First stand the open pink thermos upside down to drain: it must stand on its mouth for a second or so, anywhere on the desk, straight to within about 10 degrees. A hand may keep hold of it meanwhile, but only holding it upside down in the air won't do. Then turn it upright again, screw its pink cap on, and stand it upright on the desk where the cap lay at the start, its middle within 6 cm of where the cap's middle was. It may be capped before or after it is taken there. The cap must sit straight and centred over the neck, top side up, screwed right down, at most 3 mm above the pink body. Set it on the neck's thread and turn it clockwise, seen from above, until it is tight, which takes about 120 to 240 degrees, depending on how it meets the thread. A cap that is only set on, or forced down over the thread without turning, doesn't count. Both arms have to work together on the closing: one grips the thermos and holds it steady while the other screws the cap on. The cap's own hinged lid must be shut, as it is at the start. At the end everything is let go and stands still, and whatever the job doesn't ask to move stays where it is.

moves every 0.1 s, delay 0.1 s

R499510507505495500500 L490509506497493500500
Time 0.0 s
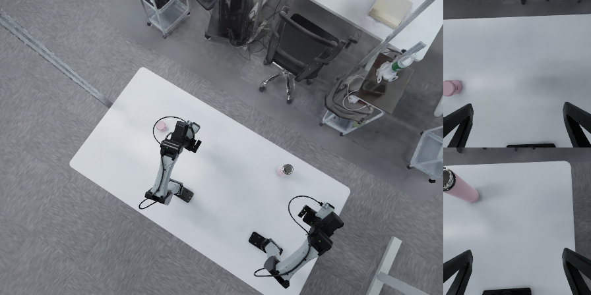C578 R614802231525590536583500444098 L463803327524590537584501445098

R499521515511490500500 L480518513495487499500
R495519513511489500500 L480519513495487499500
R490516514514486500500 L478520515495485499500
R490515518517484499500 L475521517495483499500
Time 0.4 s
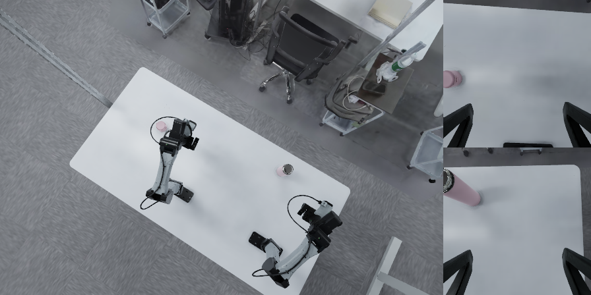C578 R616810235523586545586504450098 L457809330519592534590498456098

R489512515514485500500 L478518515495484499500
R487515517514484501500 L477520515494484499500
R489516521517482499500 L474521517495482499500
R489513516515484500500 L477518515496484499500
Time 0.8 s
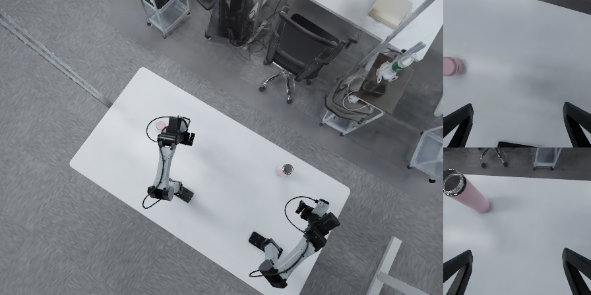C578 R616818241517579559592509462098 L449816335514594531596494473098

R487514516516483501500 L476520515494483499500
R489514520518482499500 L474521517494482499500
R488511517515484500500 L476519516495484499500
R486513517515484501500 L475521515495483500500
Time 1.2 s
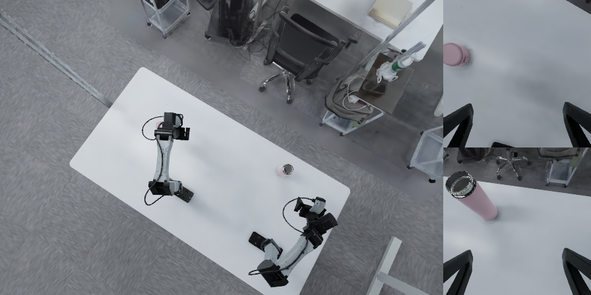C578 R615826245509570571596513476098 L442824340510596525599492491098

R489516520518483500500 L473522516495482500500
R489517516514485501500 L476519514495484500500
R487521515513483503500 L474522515494483500500
R489519518516482501500 L472522517495481500500
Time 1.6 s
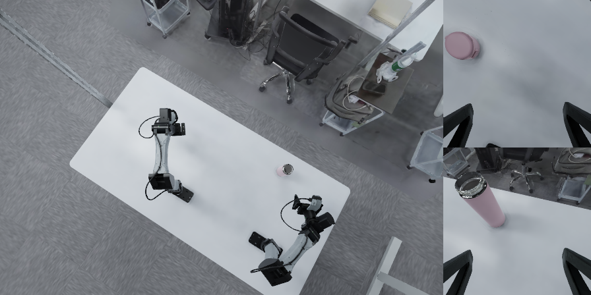C578 R614833251501558581599513490098 L435831344507598520599491508098

R489516515514484502500 L475517516496483500500
R486519514514484503500 L474517517496482500500
R488518517517483501500 L472515521497481500500
R488517513514485503500 L474511521499484501500
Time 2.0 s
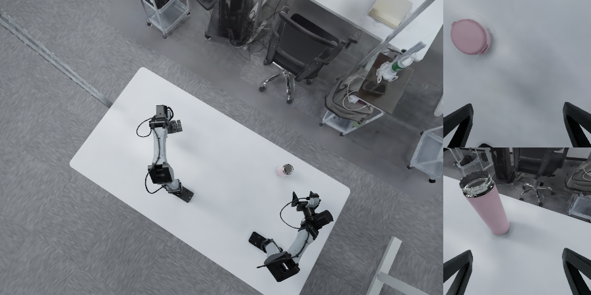C578 R614840257490544589599510505098 L428839347505599512596492527098

R486521512513484504500 L472512521498483501500
R488519515516482502500 L471513523498481501500
R488517512513484503500 L473511521498483501500
R485519510512484504500 L474513519497483501500
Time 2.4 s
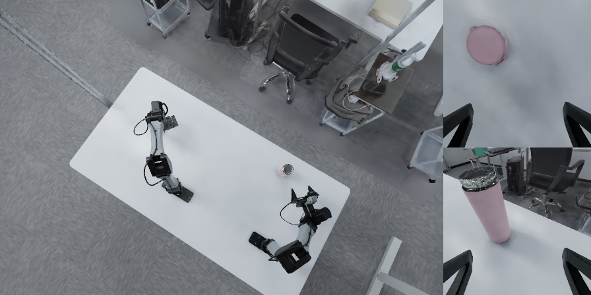C578 R614849262478533592598510519098 L420847352503600506590494544098

R487513511513485502500 L475511519498484502500
R487516510512485503500 L475511518498485502500
R486512506508487505500 L480507512498488502500
R486508506507488505500 L482505511499489501500
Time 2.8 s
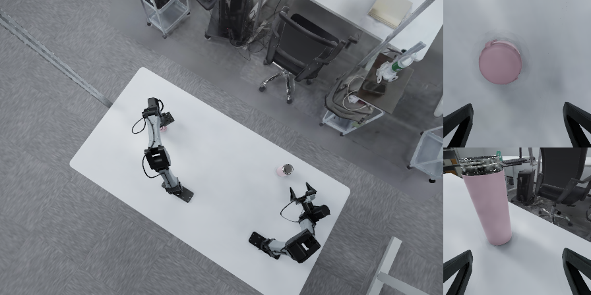C578 R614855266469522593595505530098 L414852357502600502583497556098

R488504508508489503500 L483503511500491501500
R490505509507490503500 L484503511500491501500
R491504507505491504500 L486503508499493501500
R493502507505491503500 L487502508499494502500
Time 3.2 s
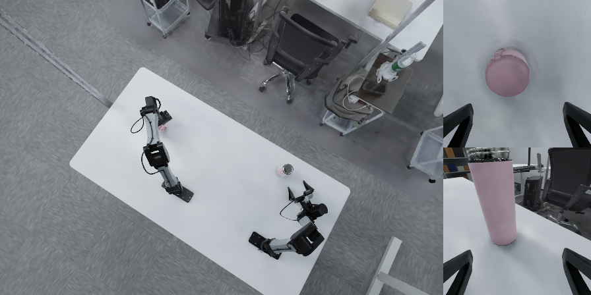C578 R612859267463516592593504536098 L411854359502600500578498562098

R495500508505492502500 L487501508500494502500
R495500508505492501500 L487501508500494502500
R495501508505492501500 L487501508500494501500
R495499507504493501500 L488500507500495501500
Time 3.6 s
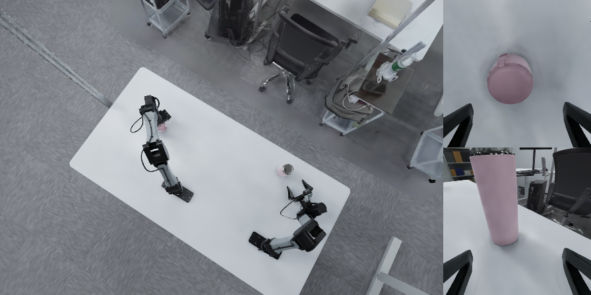C578 R612860269460511591591502540098 L409856360502600498575500566098

R495498505502494502500 L490499505501497501500
R496495504502495501500 L493497504
R497495504503495500500 L494497504
R497496504502496500500 L494497504
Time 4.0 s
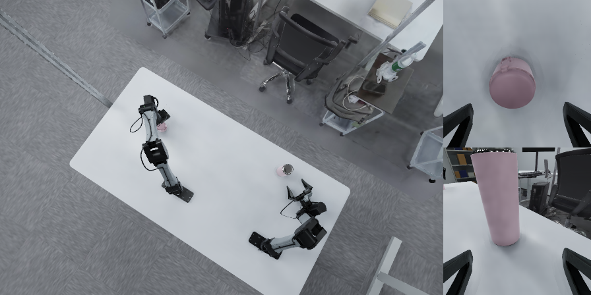C578 R611861269458510590591503542098 L409857361502600498574500567098

R497496504502496500500 L494497504
R497496504502496500500 L494497504
R497496504502496500500 L494497504
R497496504502496500500 L494497504
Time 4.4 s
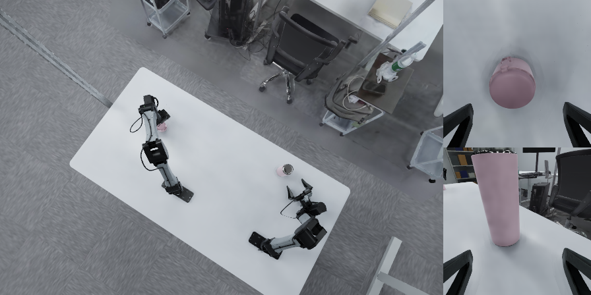C578 R611861269458510590591503542098 L409857361502600498574500567098

R497496504502496500500 L494497504
R497496504502496500500 L494497504
R497496504502496500500 L494497504
R497496504502496499500 L494497504
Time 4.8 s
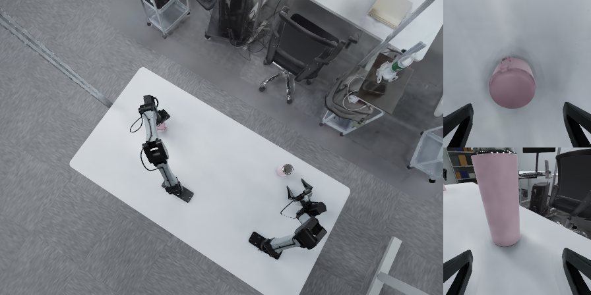C578 R611861269458510590591504542098 L409857361502600498574500567098

R497496504502496499500 L494497504
R488498515503491500500 L493509502
R478499527504485500500 L492522500
R477500526503485501500 L493524496
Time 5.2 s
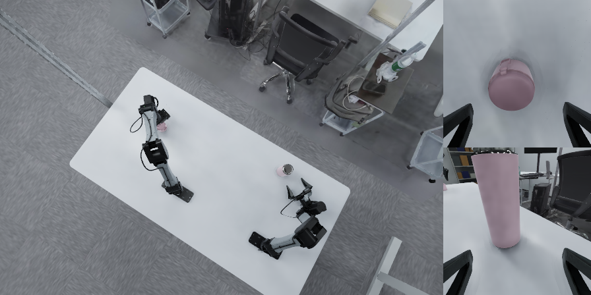C578 R609861273453509588588502547098 L408860362502600499574499567098

R476500525502484502500 L494522494
R479498524503484502500 L494519498
R478499525503484502500 L494518499
R482499516502487502500 L494513498
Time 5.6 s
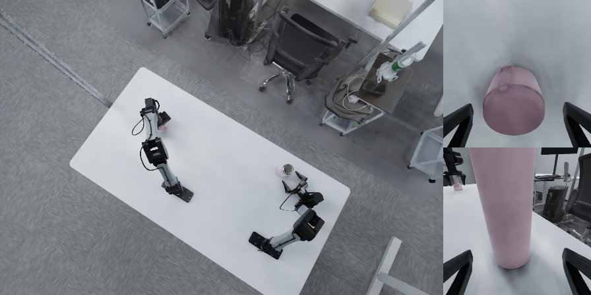C578 R602862281441507580581502559098 L408866360502600499574499568098

R484498512502489501500 L495512499
R486497511502490501500 L495513499
R486498512502491501500 L495513499
R486499511501492501500 L495512498
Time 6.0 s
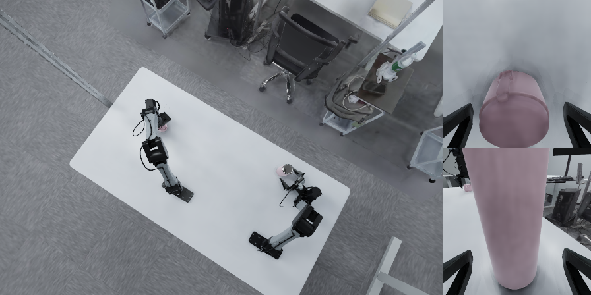C578 R599862285435505576576502565098 L408869360502600499573499568098

R489499509501493501500 L495510498
R490498508501493500500 L495508499
R490498508501494501500 L495506499
R490497508503494499500 L495505499
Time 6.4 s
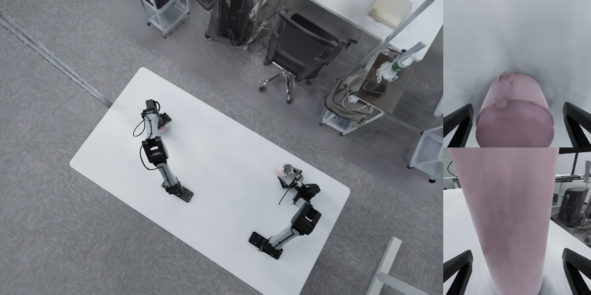C578 R596862287432505573573504568098 L408870360502600499573499568098

R490498508502494500500 L495505499
R492499506501495501500 L495505499
R494499504500495501500 L495505499
R496499503500496501500 L495505500
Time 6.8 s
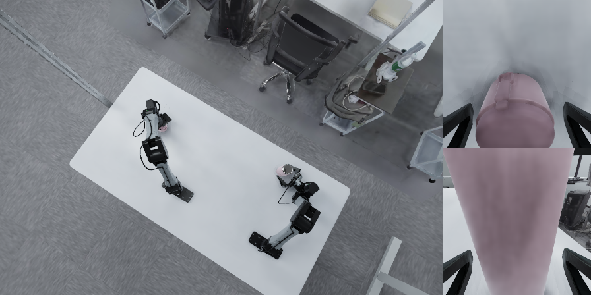C578 R595863288431505572572504569098 L408870360502600499573499568098

R496496503502496499500 L495505499
R496495503504496498500 L495505500
R496495503503496498500 L495505500
R496495503503496498500 L495505500
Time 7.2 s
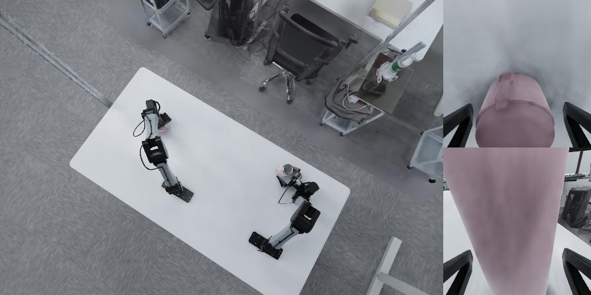C578 R595863288430505572572506569098 L408870360502600499573499568098

R496494503504496498500 L495504500
R497492503505497497500 L495504500
R497493503504497498500 L495503500
R496494503503496499500 L496502500
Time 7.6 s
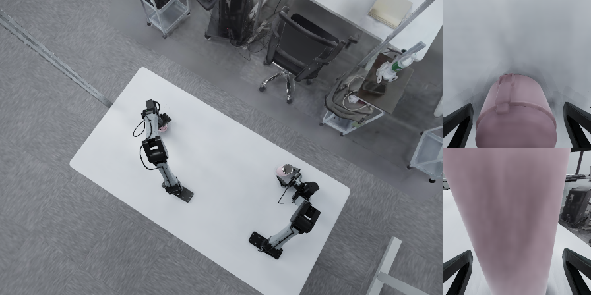C578 R595863288430505572572505569098 L408871360502600499573499568098

R496494503503496499500 L496502500
R496495502502497499500 L496502500
R496495502502497499500 L496502500
R496494503503497499500 L496502500
